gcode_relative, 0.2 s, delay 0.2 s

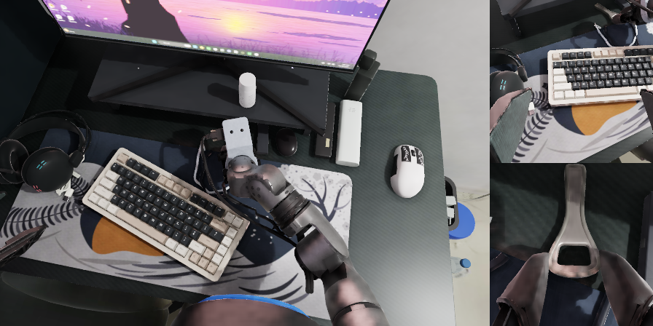R 384 58 15, 69 21 -69, 28 -96 -1, 38. L 163 338 225, 71 -42 -57, -49 -87 3, 82. Camera 90 11 670, 37 3 -93, 8 -100 0

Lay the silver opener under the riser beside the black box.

T1 G91 G1 X2.6 Y1.1 Z-1.5 A0.3 B-0.2 C-0.3 S0.2
T2 G91 G1 X0.0 Y0.0 Z0.0 A0.0 B0.0 C0.0 S81.8
